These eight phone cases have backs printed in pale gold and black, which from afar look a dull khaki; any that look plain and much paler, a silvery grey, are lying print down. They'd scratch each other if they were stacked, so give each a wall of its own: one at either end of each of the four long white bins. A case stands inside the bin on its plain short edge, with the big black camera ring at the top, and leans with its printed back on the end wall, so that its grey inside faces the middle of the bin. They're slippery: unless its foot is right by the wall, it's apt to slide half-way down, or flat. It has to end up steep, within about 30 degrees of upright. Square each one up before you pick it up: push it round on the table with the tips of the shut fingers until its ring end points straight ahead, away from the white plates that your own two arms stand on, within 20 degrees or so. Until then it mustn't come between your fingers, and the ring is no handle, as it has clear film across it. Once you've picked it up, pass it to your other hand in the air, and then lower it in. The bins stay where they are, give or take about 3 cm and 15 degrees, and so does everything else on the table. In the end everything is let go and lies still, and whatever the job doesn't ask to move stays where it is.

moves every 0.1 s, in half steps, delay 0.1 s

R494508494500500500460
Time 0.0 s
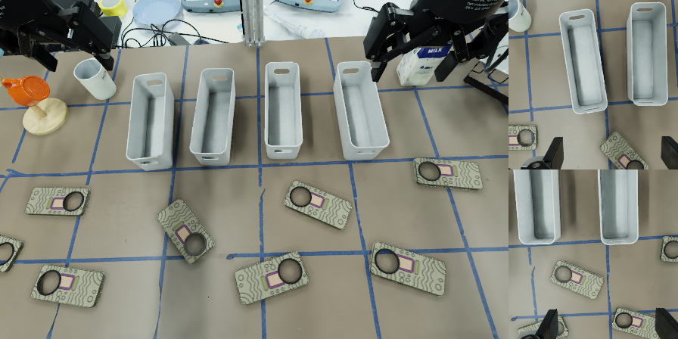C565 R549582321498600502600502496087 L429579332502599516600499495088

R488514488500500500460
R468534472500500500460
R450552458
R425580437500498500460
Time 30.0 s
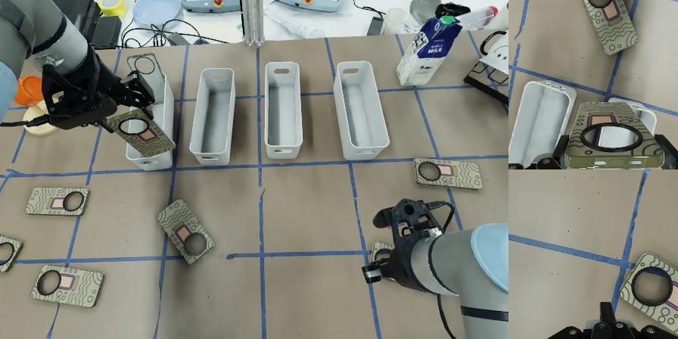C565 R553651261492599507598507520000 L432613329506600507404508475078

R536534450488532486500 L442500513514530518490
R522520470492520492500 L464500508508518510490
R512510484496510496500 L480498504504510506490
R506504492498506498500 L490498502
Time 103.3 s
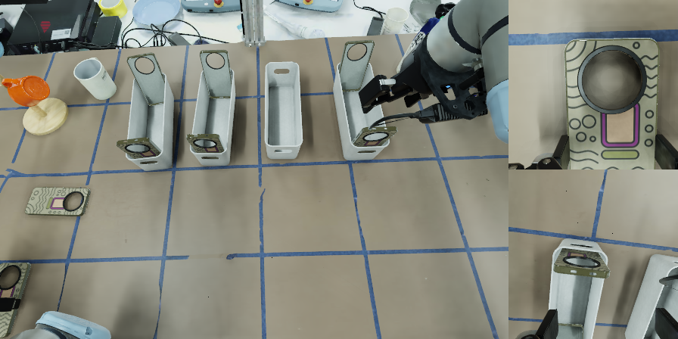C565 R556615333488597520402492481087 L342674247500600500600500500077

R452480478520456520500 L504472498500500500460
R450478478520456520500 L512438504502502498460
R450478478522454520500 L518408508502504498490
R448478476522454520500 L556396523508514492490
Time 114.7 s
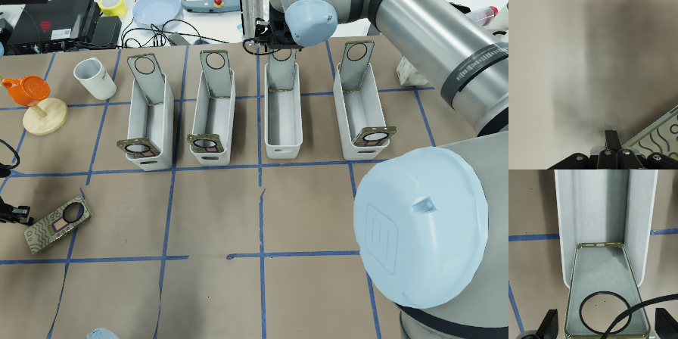C565 R512637400500597524400500502087 L344671294500600499600500502000

R500372466 L581498389
R500390470 L591500397
R500422478 L601500409
R500446486 L609500419
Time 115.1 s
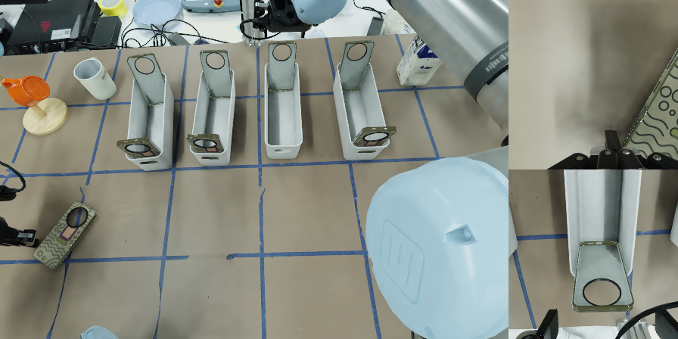C565 R512622395500597524400500502087 L355671279500600499600500502000

R500466492 L601500435
R500476496 L594500449
R500480498 L568494465
R500484500 L546490478
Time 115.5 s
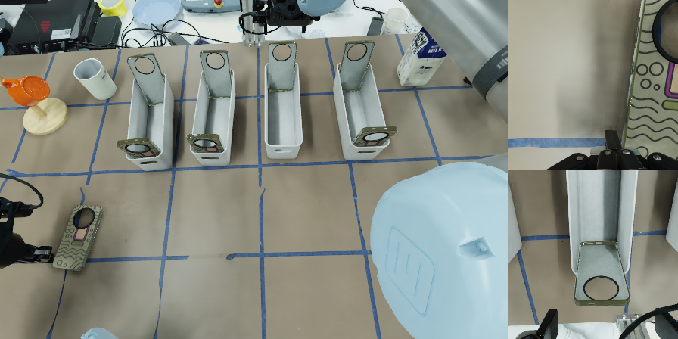C565 R512620395500597524400500502087 L367671271500600499600500502000

R500484500 L528468490
R500484500 L514446496
R500486498 L522444518500500500540
R500486498 L530448538502500500540
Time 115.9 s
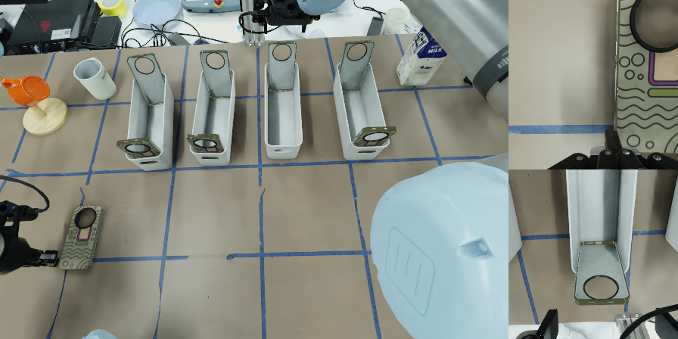C565 R512619395500597524400500502087 L370667270500600499600500502000

R502488498 L551466562502500500540
R502488500 L567482577502500500540
R502490500 L565492573500500500540
R502490500 L559500563500500500540
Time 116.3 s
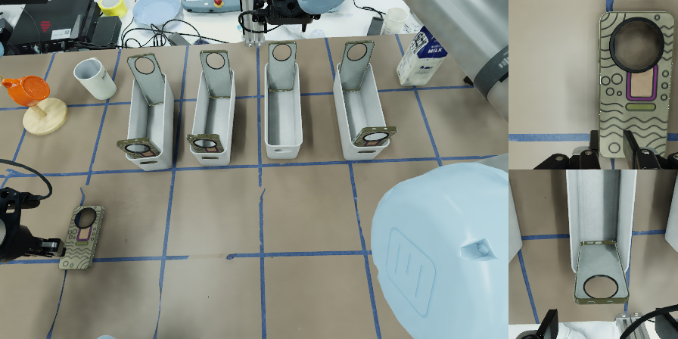C565 R512619395500597524400500502087 L375663276500600500600500502033

R500490500 L540502544500500500540
R500490500 L524502528500500500540
R502492500 L512500516500500500539
R502492500 L506500508500500500525
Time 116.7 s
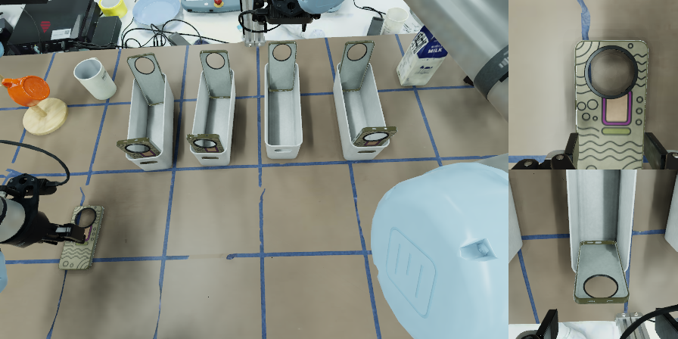C565 R512619395500597524400500502087 L381664282500600499600500502076

R502492500 L502500504500500500512
R502492500 L500500502500500500508
R502492500
R502492500
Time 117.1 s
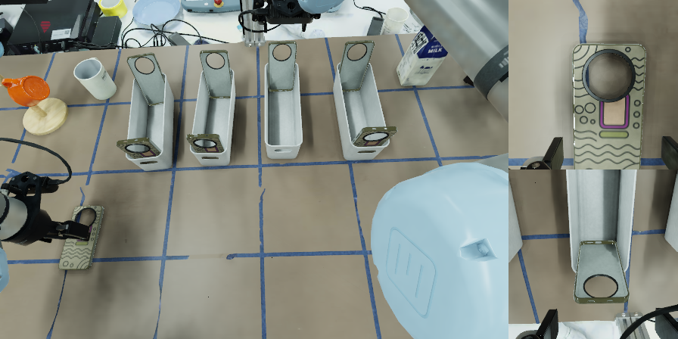C565 R512619395500597524400500502087 L381664283500600499600500502088

R500492500
R500494500
R500496500
hold
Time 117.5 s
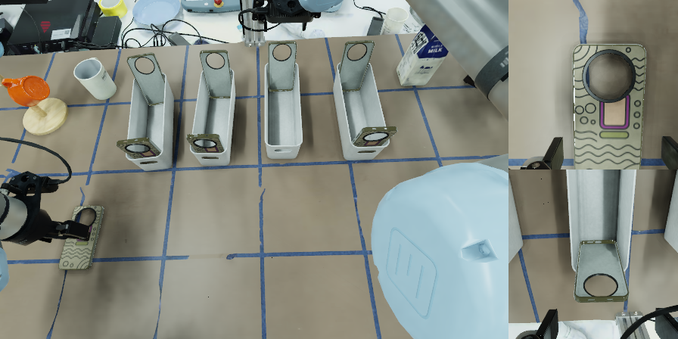C565 R512618395500597525400500502087 L381664283500600499600500502088

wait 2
R500498496500502502500 L500510500
R502498494498504502500 L500522500500502500500
R502498486496508504500 L500542500
R502498480494510506500 L500558498500504500500
R502498468490516508500 L502562498
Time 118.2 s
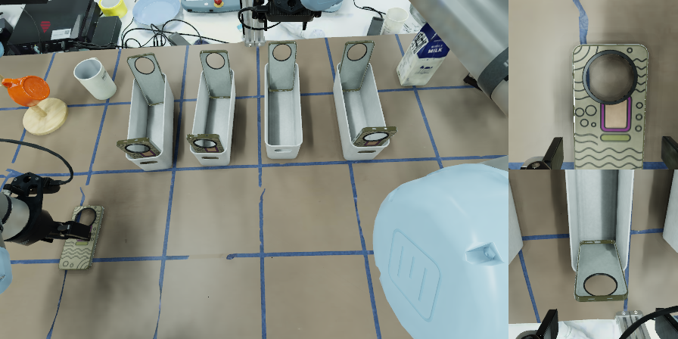C565 R512617394500597524400499503087 L380666283500600500600500501088

R502494458488520512500 L502558498
R503492446484524514500 L502544498
R503490438482530518500 L502528498
R505488426478534520500 L502516498500500500460
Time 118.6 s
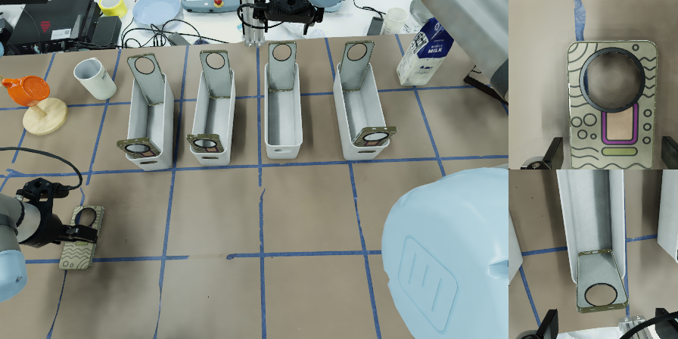C565 R512616389497598520401495511087 L380672283500600500600500500088

R505486416476540524500 L502506498500500500460
R505482408474544526500 L502502498500500500460
R505482402472546526500 L502498498
R505480400472548528500 L502484498500500500460
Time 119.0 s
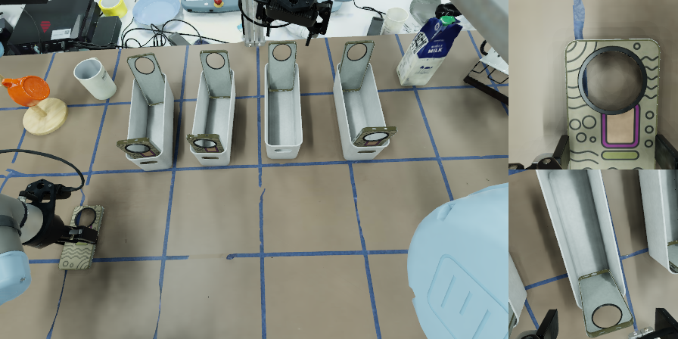C565 R512614380490599512405487527087 L380673283500600500600500500077

R505480398470548528500 L502468498500500500460
R505480398470550528500 L510434502502504498460
R505480398470550528500 L518404506504508496490
R503480398470550528500 L558390515510522490490
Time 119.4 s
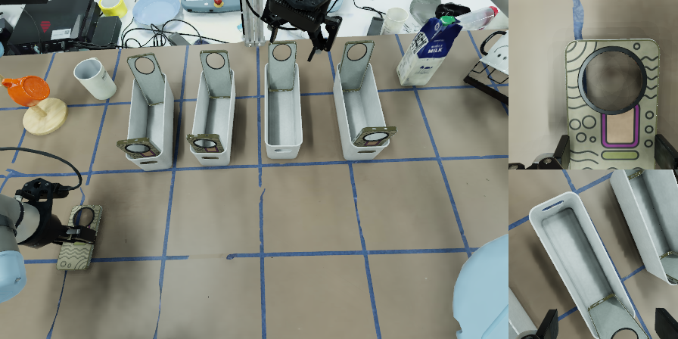C565 R513611367478598503416480550087 L381669283500600500600500499076

R503480398470550528500 L594384525514534486490
R503480398470550528500 L640394539522550480490
R503478398470548528500 L674404546526562476490
R505478398470548528500 L698412552530570472490
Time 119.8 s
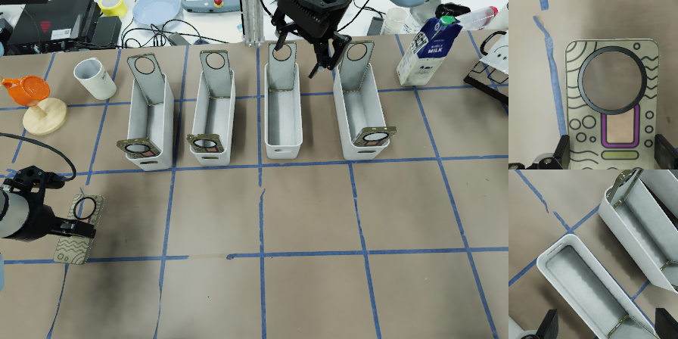C565 R513609356468595497429478567087 L391657285506600505599495487076

R505478398470548528500 L713418556532576470490
R505478398470550528500 L721420556534578468490
R505480398470550528500 L723422558534580466490
R503480398470550530500 L725422556534580466490
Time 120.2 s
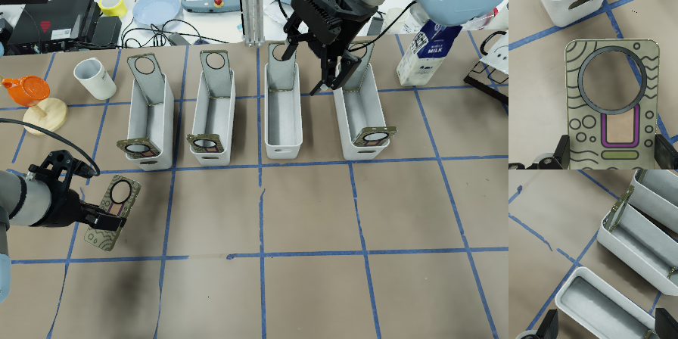C565 R514606344456590494446480582087 L415647292521597513589487457076

R503480400470550530500 L725422556534580466490
R503478402470548528500 L725422556534580468490
R503478402470548528500 L725422556534580468490
R503480408472544526500 L725422556534580468490
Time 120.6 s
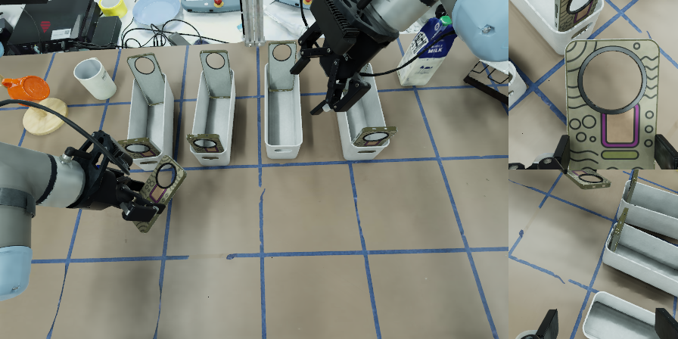C565 R514603332444583493467485593087 L442638299539590517567484428076

R503482414474542524500 L725422556534580466490
R503486424478538522500 L725424554534580466490
R503488434480534520500 L723424554534578466490
R503490446484528516500 L702432548530572470490
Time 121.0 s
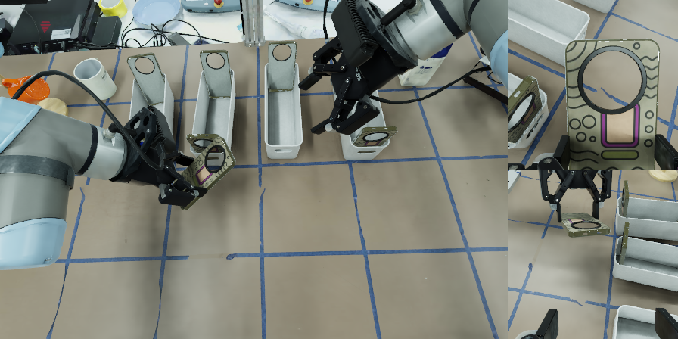C565 R515600321435576496485493599087 L468628307556582513538488408076

R502492454486524514500 L684438542528566474490
R502494466490518510500 L644452533522552480490
R502496474492512508500 L610464525516538484490
R502498484496508504500 L572478515510524490490
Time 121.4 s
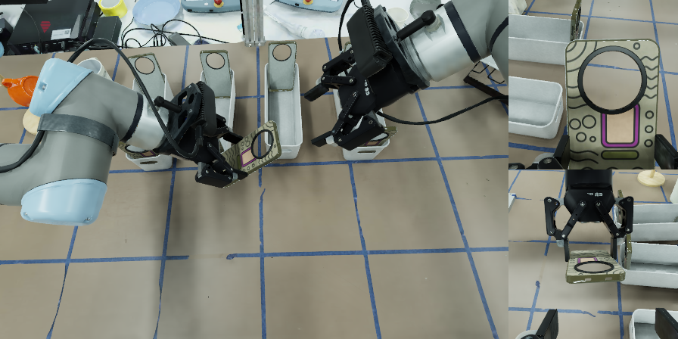C565 R515599315430572499497499600087 L492620312568573504508498400076

R500500490 L542488508506514494490
R500502494 L524494504502508496490
L512498502
L506498500
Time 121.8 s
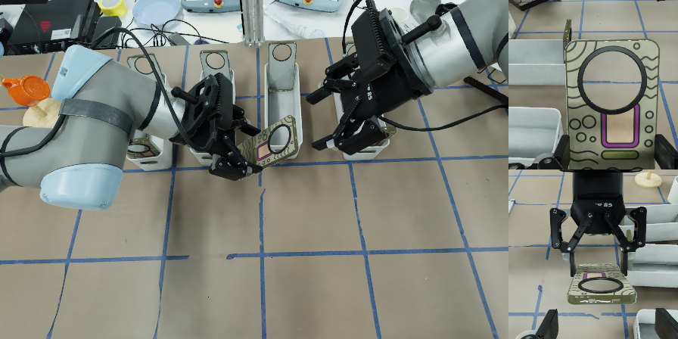C565 R515598314430571499499500600087 L497619314570571502502500400076

hold
hold
hold
hold
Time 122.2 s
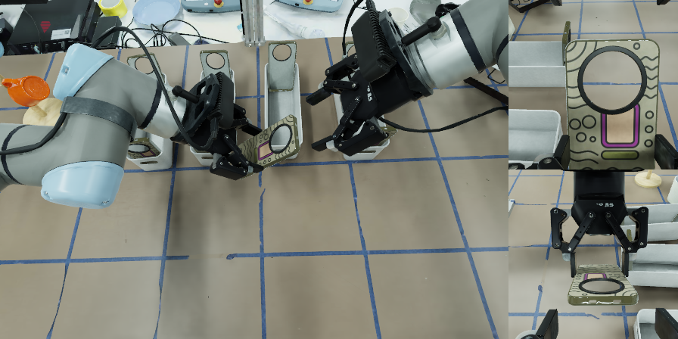C565 R515598314429571499499500600087 L497619314571571501502500400076

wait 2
R494506500
R488512500
R472526498
R458538496
R448548496
R442554497
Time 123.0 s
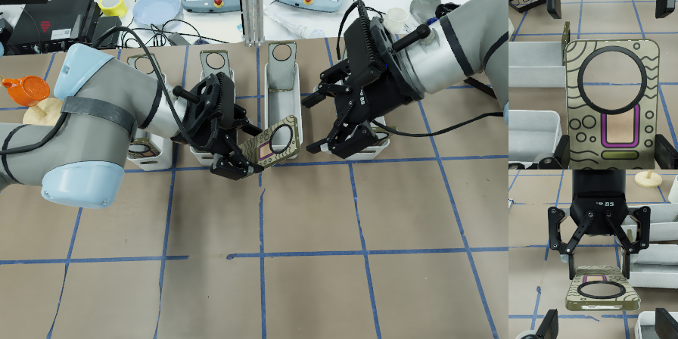C565 R512602314429571500499499600087 L498619313571571501501500400076

R448550498
R456544498
R474526498498500500460
R488512498498500500460
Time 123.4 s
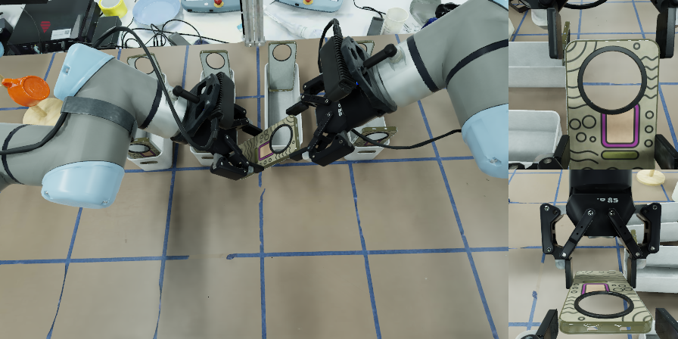C565 R506607314429571500499500600087 L498619313571571501501500400076

R496502498498500500460
hold
R500498500500500500460
R500498500500500500460
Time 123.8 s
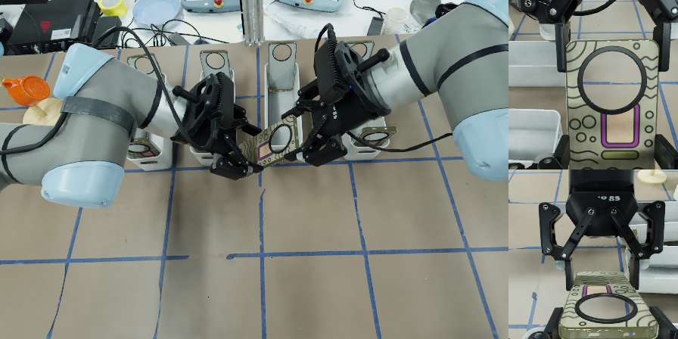C565 R506608313429571499499500600078 L497619314571571501502500400076

R500498500500500500460
R500498500500500500460 L502500500500500500514
L504500500500500500512
L496492500500500500512
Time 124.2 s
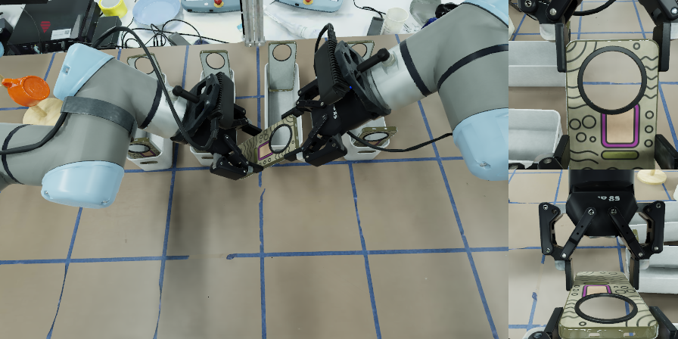C565 R506608313429571499499500600078 L497619314571571501502500400076

L486484498500500500512
R500500504502494496490 L460462498500500500511
R500500506506488494490 L434440499
R502502516516470484490 L396420499
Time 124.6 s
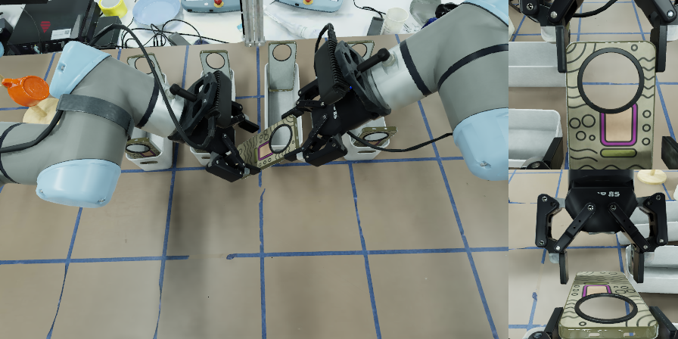C565 R506608314430571499499500600078 L496617313571571501502499400088

R502506526524454476490 L366406499
R506510538536430466490 L358408497
R508512550544412456490 L356414497
R511512558552396450490 L382432495
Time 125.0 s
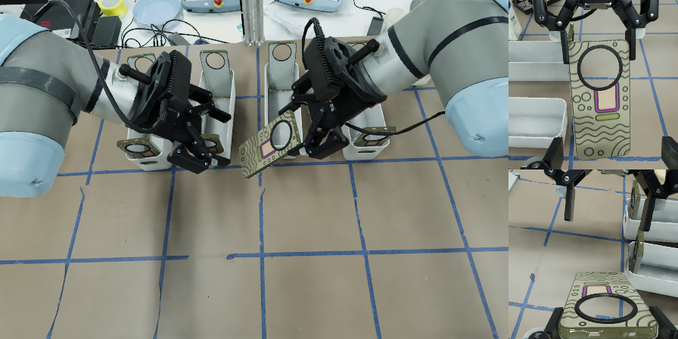C565 R506608316437577494481492598078 L482607314571571501502499400088

R511514564555388443490 L408448497
R511512566557382441490 L440466497
R511512570557380439490 L464480498
R511512570557380439490 L480488498
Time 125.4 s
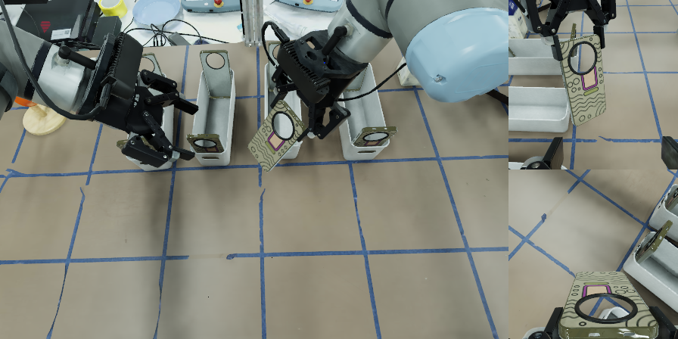C565 R508610324464593491433481572078 L470600313571571501502499400088

R511510572557382439490 L488494498
R511508566553392445490 L494496498
R509506562550402450490
R506504548538424462490
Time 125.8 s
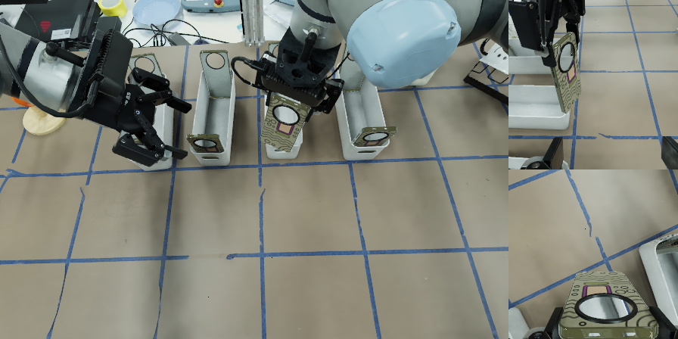C565 R509612331486599500407487533078 L468599313571571501502499400088

R502504538530442470490
R502502524518464480490
R500504514510478488490
R500504506506488494490
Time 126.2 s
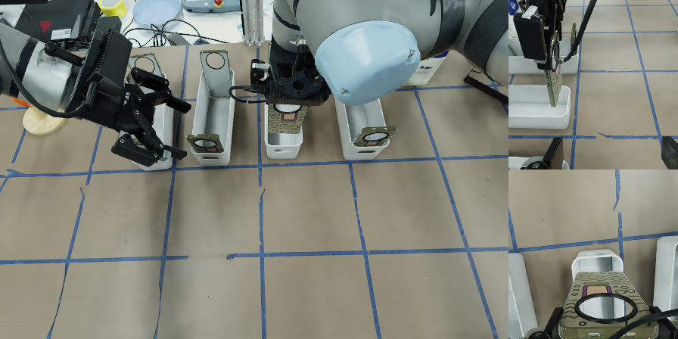C565 R510612337499599513400498505078 L468599313571571501502500400088

R500504504502494498490
R498504502
R498502500
hold
